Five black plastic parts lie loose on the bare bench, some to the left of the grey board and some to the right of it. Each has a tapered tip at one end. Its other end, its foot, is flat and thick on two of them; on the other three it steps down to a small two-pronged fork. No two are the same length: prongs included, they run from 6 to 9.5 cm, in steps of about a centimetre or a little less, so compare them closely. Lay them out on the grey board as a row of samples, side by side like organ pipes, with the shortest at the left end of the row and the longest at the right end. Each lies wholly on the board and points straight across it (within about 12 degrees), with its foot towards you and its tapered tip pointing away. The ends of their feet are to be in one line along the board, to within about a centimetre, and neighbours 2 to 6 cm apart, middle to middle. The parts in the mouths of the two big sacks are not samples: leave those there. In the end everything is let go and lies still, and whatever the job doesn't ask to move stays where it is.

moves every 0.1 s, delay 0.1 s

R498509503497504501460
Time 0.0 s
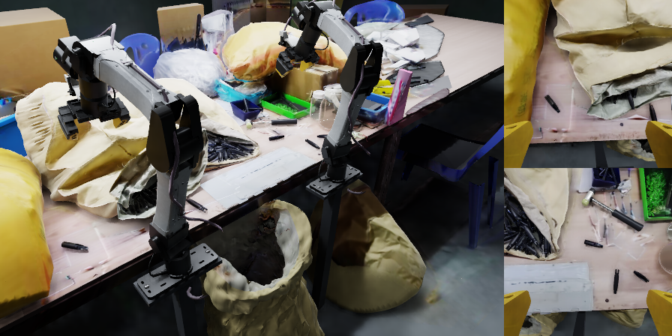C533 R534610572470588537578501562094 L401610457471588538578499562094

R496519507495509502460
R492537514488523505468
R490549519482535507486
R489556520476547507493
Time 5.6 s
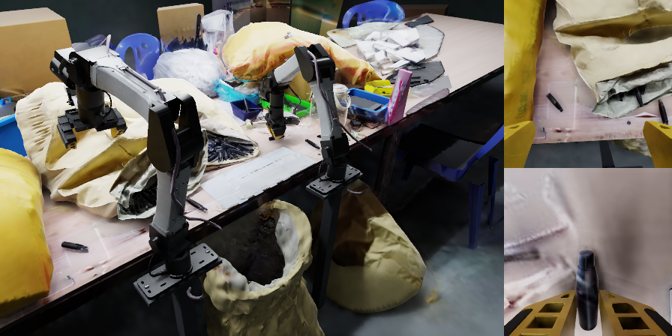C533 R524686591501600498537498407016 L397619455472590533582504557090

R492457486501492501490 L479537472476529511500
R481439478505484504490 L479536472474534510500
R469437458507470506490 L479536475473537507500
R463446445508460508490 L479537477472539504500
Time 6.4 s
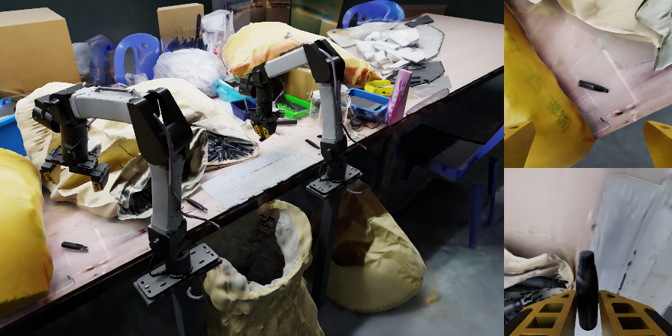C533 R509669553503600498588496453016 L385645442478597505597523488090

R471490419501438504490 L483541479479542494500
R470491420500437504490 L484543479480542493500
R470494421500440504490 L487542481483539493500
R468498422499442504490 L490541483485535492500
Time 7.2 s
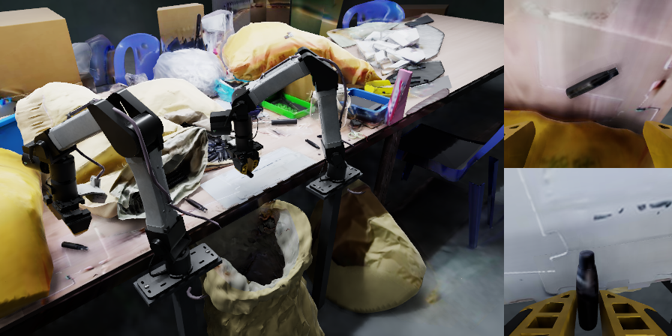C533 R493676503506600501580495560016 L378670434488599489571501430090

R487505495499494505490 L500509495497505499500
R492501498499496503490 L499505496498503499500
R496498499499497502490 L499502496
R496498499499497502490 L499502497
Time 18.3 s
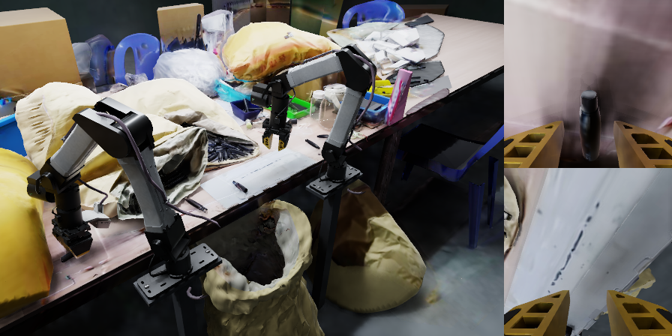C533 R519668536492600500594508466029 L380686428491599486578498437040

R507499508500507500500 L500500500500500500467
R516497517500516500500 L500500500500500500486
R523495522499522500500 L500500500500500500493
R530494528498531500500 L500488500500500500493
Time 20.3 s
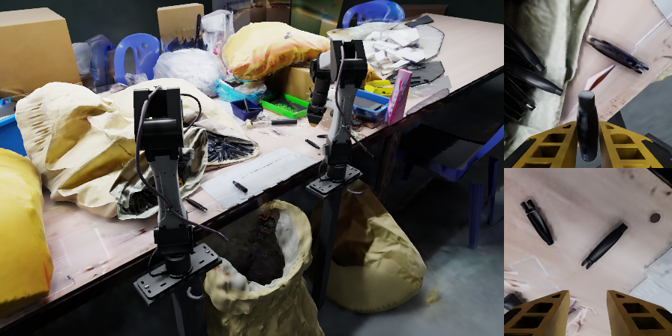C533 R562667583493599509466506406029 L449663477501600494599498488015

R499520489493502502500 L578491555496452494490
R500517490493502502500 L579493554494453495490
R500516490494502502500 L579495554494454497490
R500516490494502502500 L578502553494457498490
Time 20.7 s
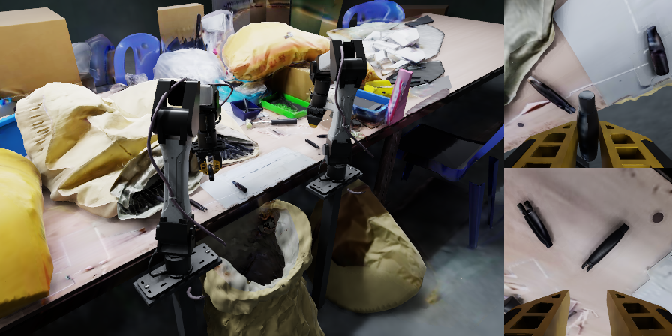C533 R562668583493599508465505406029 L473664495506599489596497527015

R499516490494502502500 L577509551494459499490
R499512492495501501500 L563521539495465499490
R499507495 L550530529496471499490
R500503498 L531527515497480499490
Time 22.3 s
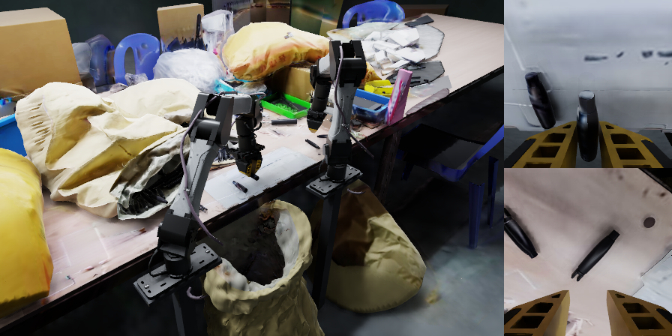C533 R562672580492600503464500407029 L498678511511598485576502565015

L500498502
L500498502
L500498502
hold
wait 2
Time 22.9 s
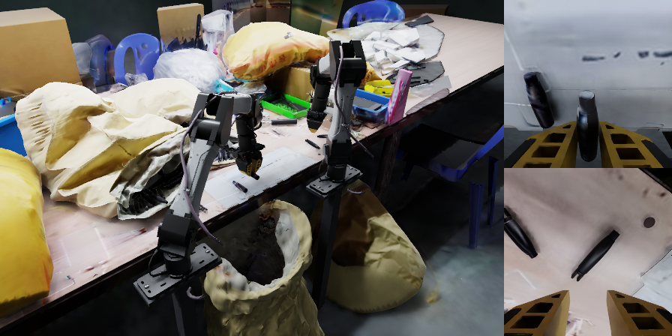C533 R562672580492600503464500407029 L498678511511598485576501565015

R500505499500500500537 L499502499
R500510497500500500537 L499506498
R500524496499499500518 L499514497
R500535496 L498522494
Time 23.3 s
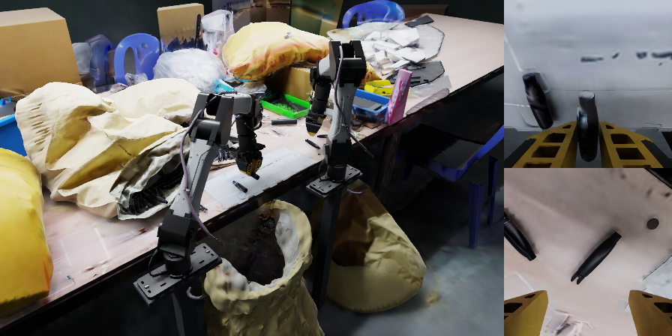C533 R562675580492600504464501407066 L498679512512598487576500565015

R500532495 L497521492
R501523494 L497516491
R500510498 L497511493
R500503500 L497509493
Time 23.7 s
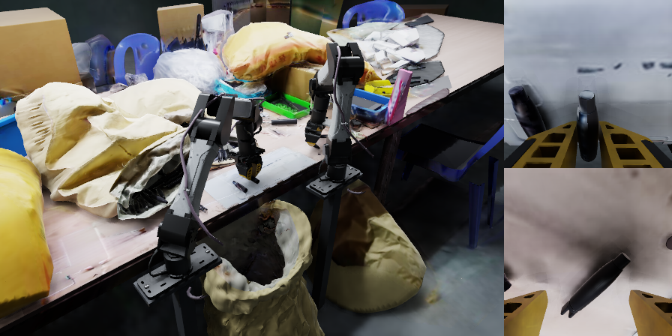C533 R562685579492600503464499407066 L498683511512598487576500565015

L497508493
L498508494
L498507493
L498507494
L498506495
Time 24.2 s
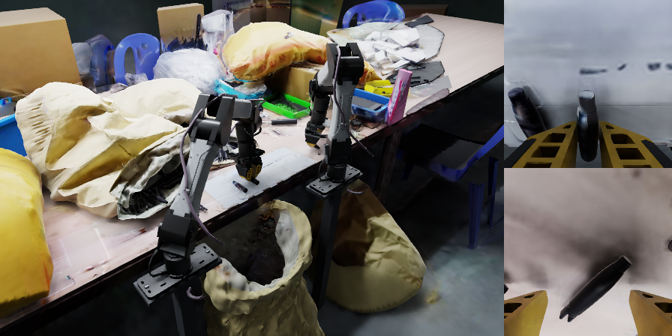C533 R562685579492600502464499407066 L498684511511598486576501565015

L499503497
L499502498
hold
hold
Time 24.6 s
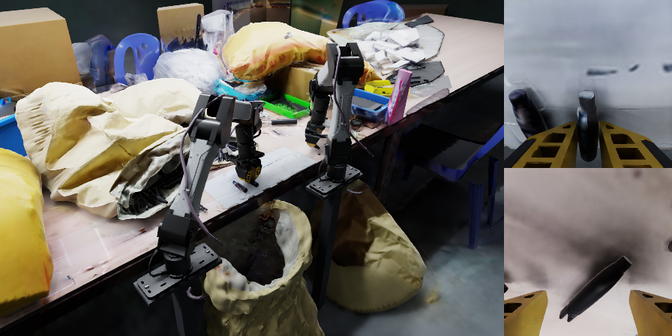C533 R562685579492600502464499407066 L498685510511598484576502565015

hold
hold
R500500501500499500460 L500499500501500500515
R500499501500499500460 L500499501501500500515
R500499501500499500463 L500495501501500500511
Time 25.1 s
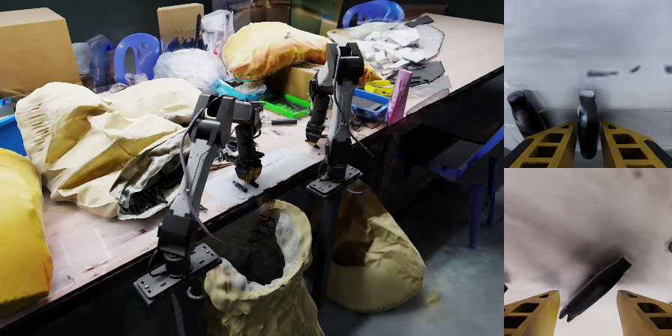C533 R562685579492600502465499406027 L497685510511598484576502565029

R500499501501500500481 L501490502502501499500
R500499502501500500492 L501483503504500498500
R500499501500500500495 L502475505506500498500
R500498501500500500495 L501463505509501497500
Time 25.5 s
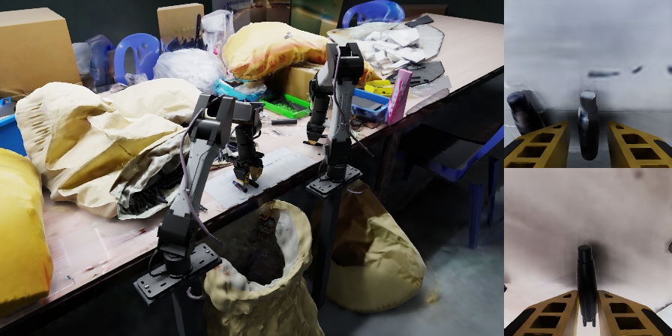C533 R562685579492600502465499406014 L497685510511598484576502565029

R500498501501500500495 L500450505512501497500
R500489502 L487446497516501500500
R500480501 L475449488517500503500
R490462493502489500490 L462461478518500509500
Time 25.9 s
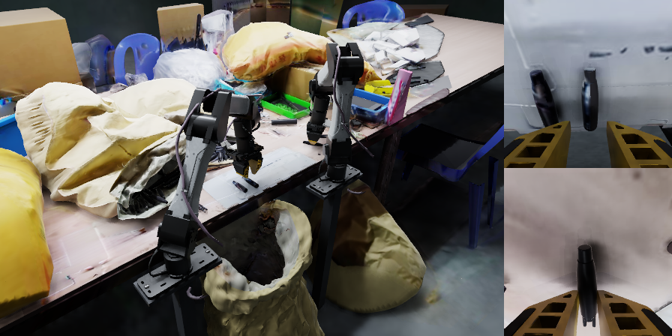C533 R562684577492600499465497406014 L496675507513599494576494565029

R481447487504479500490 L454471475519499513500
R467450477506462501490 L447480472519498517500
R457462469507451501490 L444483472519497519500
R456478462505443501490 L442486472519495521500
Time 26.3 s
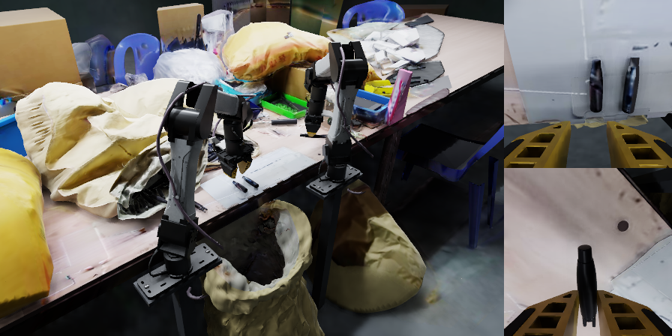C533 R553670570492600498496497400013 L484670496501599512577491564029

R458486460504441500490 L441487473518493522500
R463494457502440499490 L441489474516491523500
R466499455500440498490 L443490475514489522500
R469501456500440498490 L448493478512487519500
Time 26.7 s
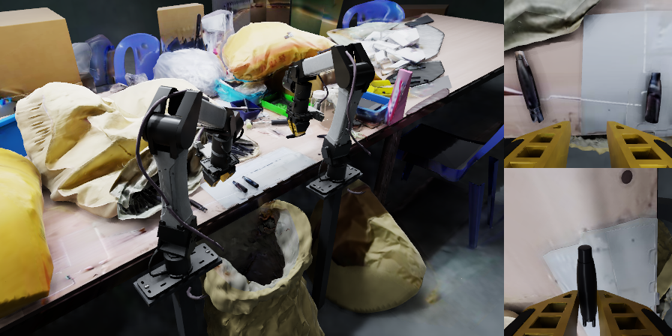C533 R538666557493600496556501417013 L468670485482595525575497566029

R471501457501440499490 L452495481511486516500
R472501457501440499490 L461499487510487513500
R472501457501440498490 L468501491508489510500
R471502457501440498490 L478501497507492507500
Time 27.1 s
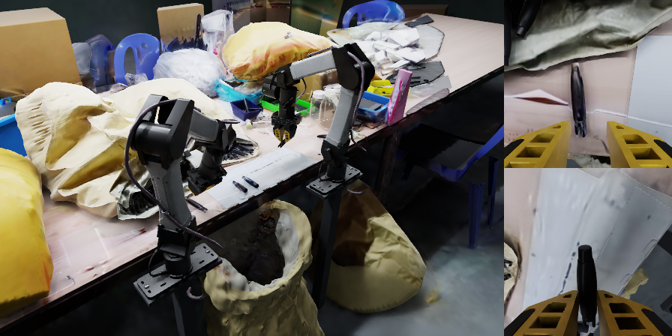C533 R525666543496600493594502467013 L458673478468590529569502572029

R468503459501440498490 L484500500506494505500
R463504460501441499490 L488496502505495503500
R460505459501442500490 L490494502504496503500
R462511462501449500490 L491492503504496502500
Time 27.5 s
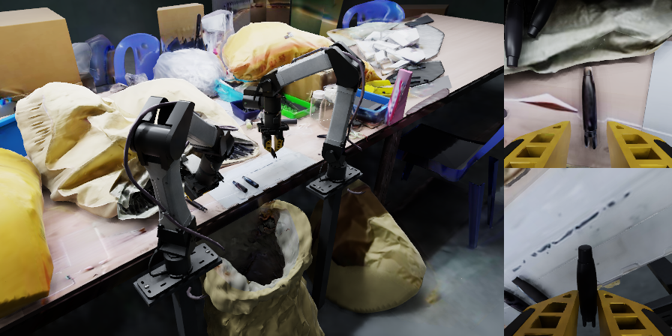C533 R514668528504599491596499529013 L456675478465589529567502574029

R465516467501457501490 L491493503504496502500
R476518480502472501490 L491493503504496502500
R486517490502484501490 L491493503504496502500
R494510498502492501490 L493493503504497502500
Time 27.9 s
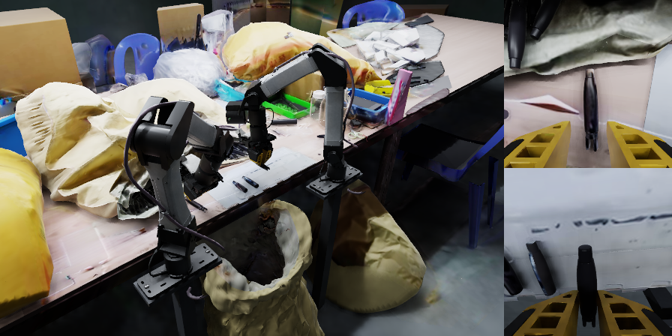C533 R505675520506599492580500560013 L455675478464589529566502575029

R498505499502495500490 L496494502503499501500
R501503498501497499490 L498497501
R501503498
R501503498
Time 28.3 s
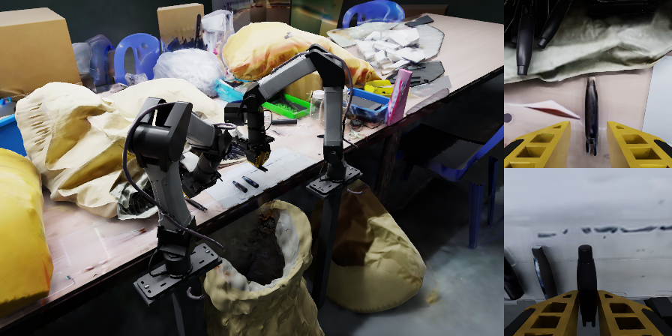C533 R505675520506600492578500562013 L454673479463587531565500576029

R501502498
R501502498
R501502499
R501502500
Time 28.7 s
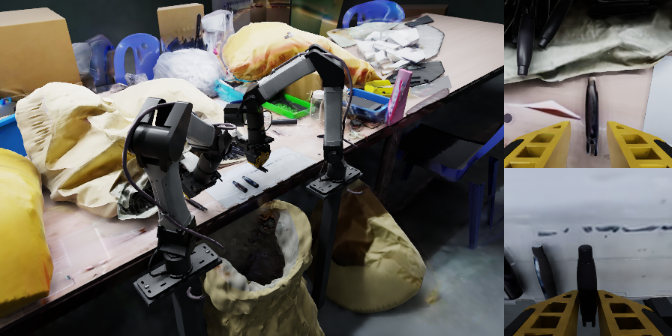C533 R505676519506600493578500563013 L454673479463587531565500576029

R502502500
R502501500
R502501500
R502501500
R502501499
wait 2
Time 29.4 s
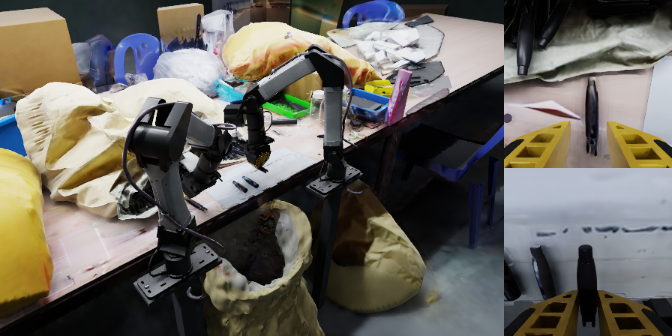C533 R505676519507600493577499563013 L454673479463587531565500576029

hold
hold
R499504501 L501505501500500500512
R499507501 L502510501500501500512
R499517501 L502524500499501501507
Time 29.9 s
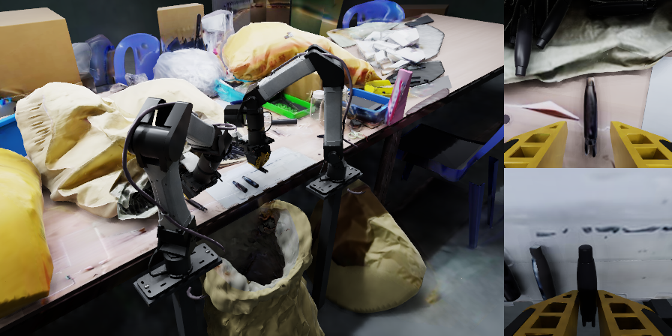C533 R504677519506600493577500563013 L454674479463587533565498576040

R500524501 L502537499
R502522501 L501537496495501502500
R503515501 L500530493495500502500
R501507501 L501516496497500501500
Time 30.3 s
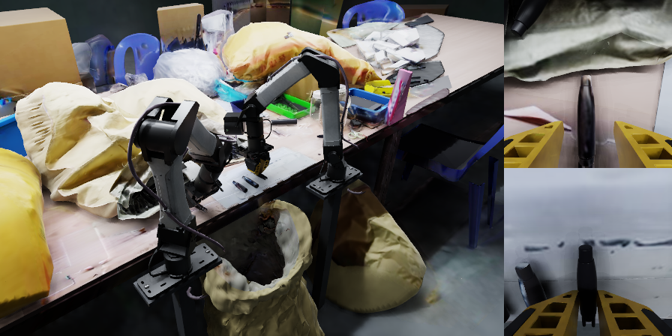C533 R505684519507600493577499563013 L454683480463587533565498576041

R500503502 L501509497
R500502502 L501506497
R500502502 L502506498
R500502502 L502506498
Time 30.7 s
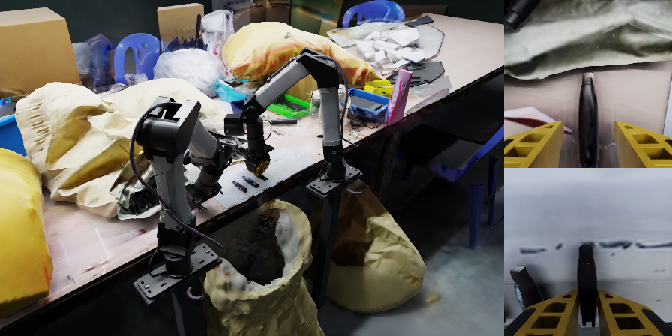C533 R505684519507600493577499563013 L454684479463587532565499576041

R500502502 L501504498
R500502501 L501502499
R500502501
hold
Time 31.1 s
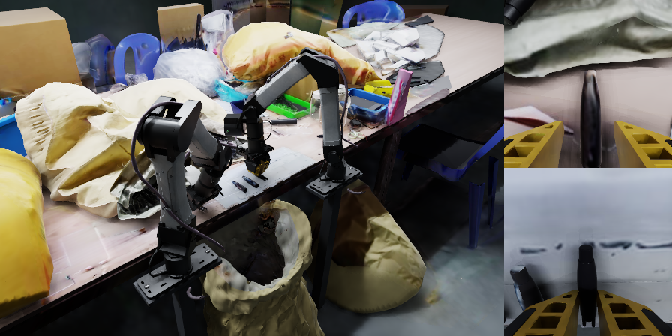C533 R505684519507600493577499564013 L454685479463587531565500576041

hold
hold
hold
R500502500500499500517 L500500500500500501467
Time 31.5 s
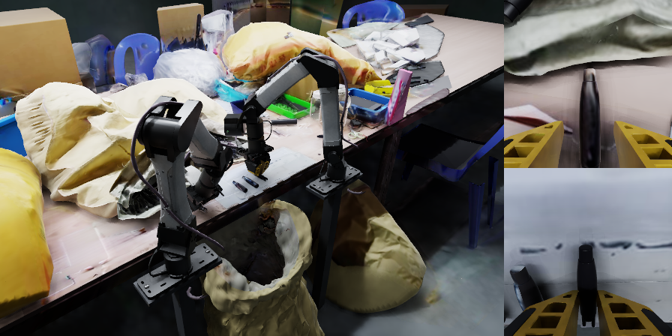C533 R505684519507600493577499564013 L454686479463587531565500576041

R500502500500500500517 L500500500500500501467
R500493501501500503513 L500499500500500500485
R498482501501500507500 L499499500500500500492
R498462506503498514500 L500491500500500500492
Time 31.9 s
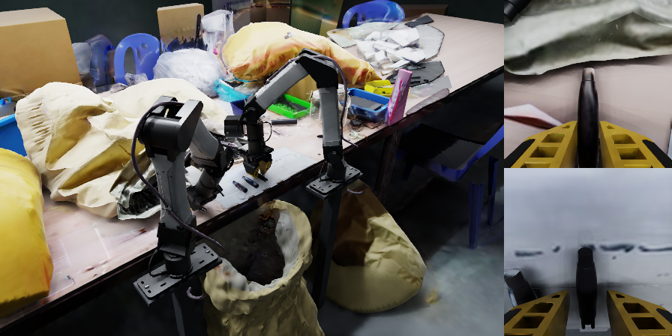C533 R505685519507600493577499564029 L454686479462587531565501576016

R498445511504497520500 L500482500500500500492
R517447532508493515500 L508464509501502500490
R539459549510490507500 L517446521504504498490
R556477562513484498500 L537444542508507497490
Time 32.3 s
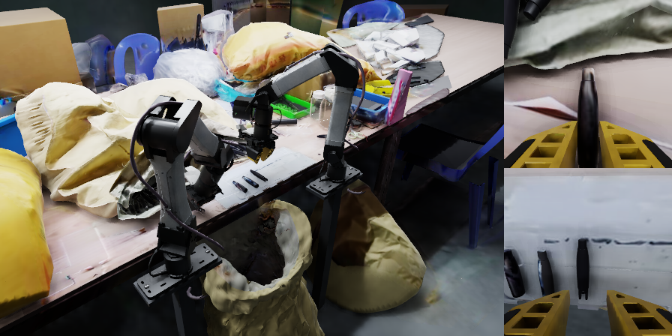C533 R509671528491600499575508566029 L455680477461588526566508575016

R560485565514478494500 L551450552508509496490
R562489565513471489500 L559468555505509497490
R564491565511467485500 L560482553502507498490
R565492564506462482500 L560490552501504499490
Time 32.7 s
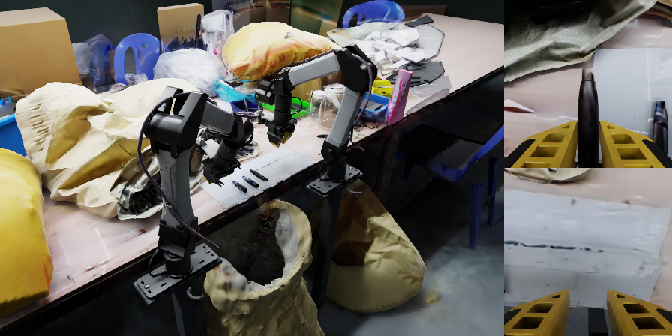C533 R530668550500600509564494577029 L473669494466587534574502567016

R566493564502459479500 L560492552502502499490
R563492565496457479500 L561493553503501498490
R560489569493456480500 L560495553503500498490
R560489569490458483500 L559499552503499498490
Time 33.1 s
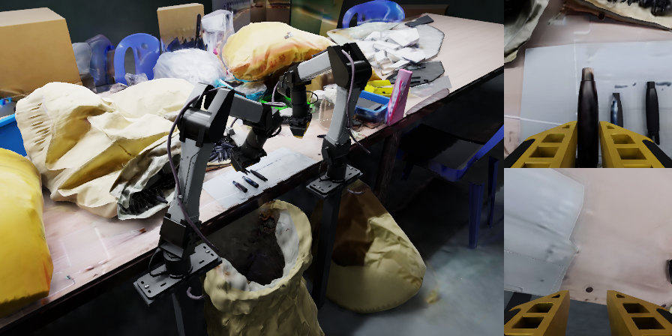C533 R552670570518598507534487593029 L494669511467588535576503564016

R561490568488460485500 L557503550503499499490
R555494560488467489500 L547510541503499499490
R548497553490473492500 L538515533504499498490
R531501535494482495500 L521515520503499499490
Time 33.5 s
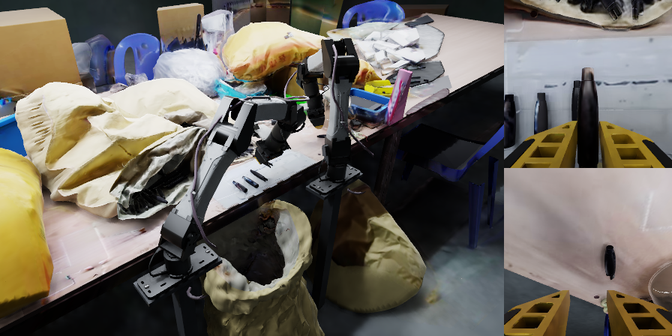C533 R572672590528596500504498600029 L511673524467588536577503564016

R519504523497489497500 L510513511
R508499514500494499500 L503506506
R504494513502497500500 L503500505
R502490511503499501500 L503498504
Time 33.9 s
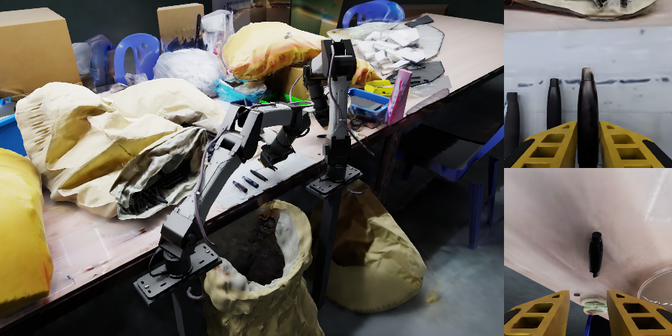C533 R576675593531595497495505600029 L513677526466587535576503565016

R502489511504500501500 L503498504
R502490510504500501500 L503498504
R501490510504500501500 L503498504
R500492508503500501500 L503498504
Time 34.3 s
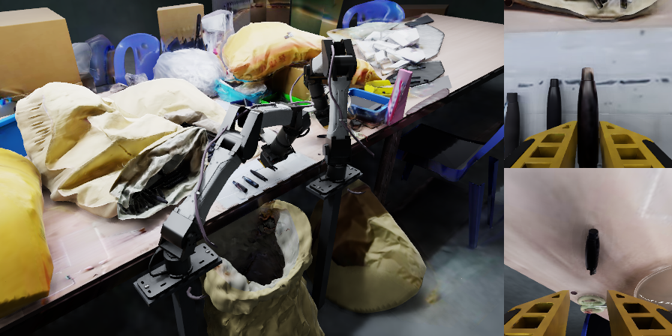C533 R577674594531595498494504600029 L513677526466587536576503565016

R500494505 L502499503
R500496501 L501499502
R500498500
hold
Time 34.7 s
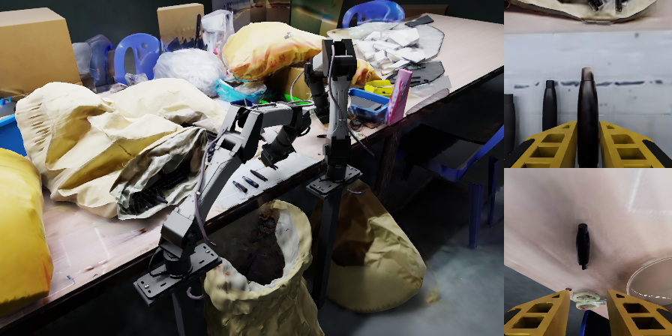C533 R577673596531595500494502600029 L513677527467587537576502565016

hold
hold
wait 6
R499504499501501500512 L500504500
R498509498501501500512 L499507501
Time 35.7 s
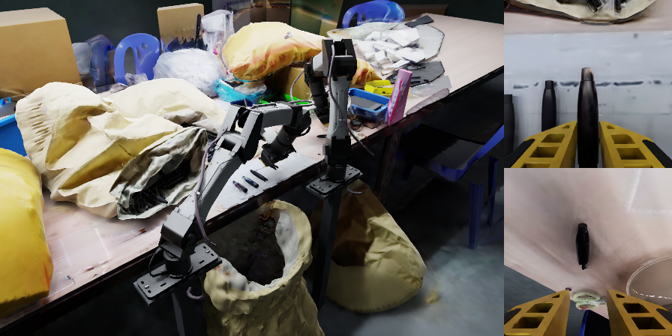C533 R577673596531595500494502600035 L513677527467587537576502565016

R498524496500503499506 L499516501
R498538492498504499500 L498524500
R498541487495504499500 L495526496497500502490
R498540484493503499500 L493524493496500502490
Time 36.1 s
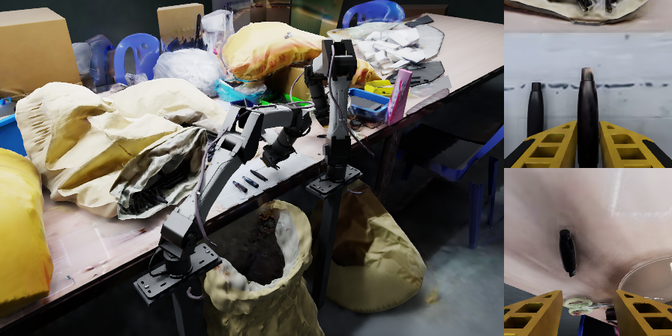C533 R577678599530595505496496600041 L515680529469587539576498565016

R499530484493502499500 L494517494496500502490
R499521486494501499500 L494510494497500502490
R499517487495501499500 L495507495497500501490
R498517487495501499500 L495507495
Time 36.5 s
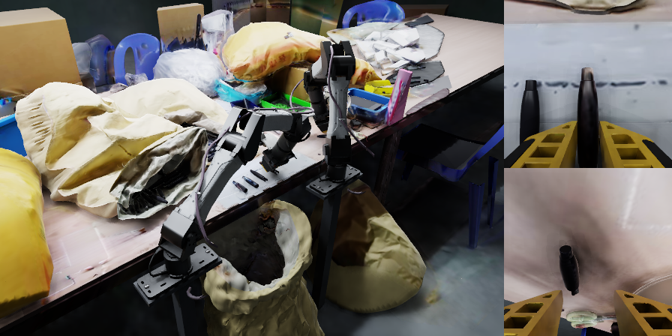C533 R577681598530595504497497600041 L514683528468587538576499565016

R498517487494501499500 L495507495
R499517487494501499500 L495507495
R499514489495501499500 L496505496
R499508493 L498503498
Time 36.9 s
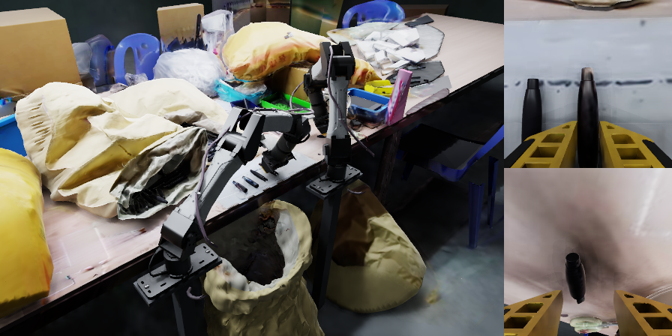C533 R577685595531595500498501600041 L514684527467587537576501565016

R498503498 L499501499
hold
hold
hold
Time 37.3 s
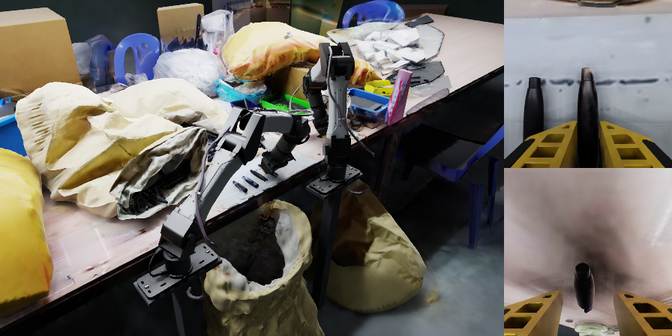C533 R576685595531595499498502600041 L513685527467587537576502565016

hold
hold
R500500500500500500467 L500499500500500500514
R500499500500500500467 L500499500500500500514
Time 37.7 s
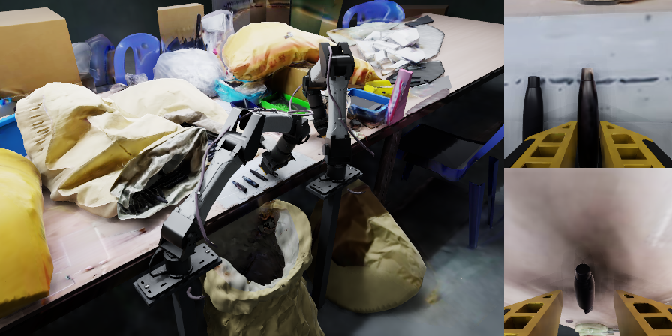C533 R576685595531595499498502600022 L514685527467587536576501565018

R500499500500500500486 L500491501502500500510
R500499500500500500494 L501483502503500499500
R500488500500500500494 L501464504505500497500
R500477500500500500494 L502444506506500496500
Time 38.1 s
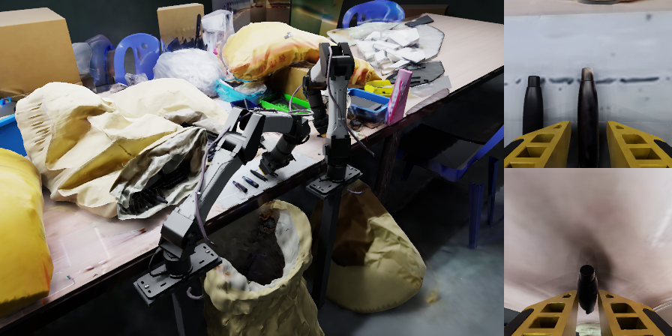C533 R576685594531595498498502600015 L513685527467587536576502565029

R488459490504503503490 L492420498505499493500
R474442485509507505490 L485401493505499490500
R456442470514512508490 L467406477503496488500
R445455458515516511490 L453424464501494487500
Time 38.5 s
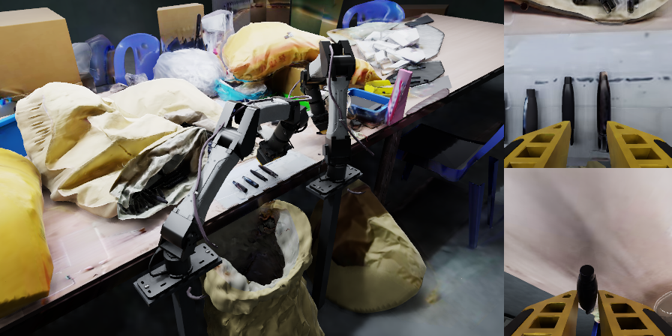C533 R570673587531595498500502600015 L508665522470589534575500566029

R439476443511520514490 L442455448495493488500
R438489435507523516490 L440477442492492488500
R437494434504525516490 L442488440491491488500
R437495433501526516490 L444490440491490487500
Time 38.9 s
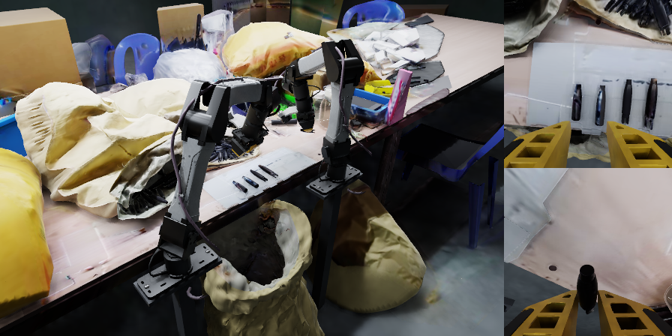C533 R550668568521598504512494599015 L486655503475594521567502574029

R437495432498527515490 L445489441493488485500
R438496431494528513490 L445490441493486485500
R439495430492529510490 L445491440494482485500
R440495430490530506490 L446493439494480485500
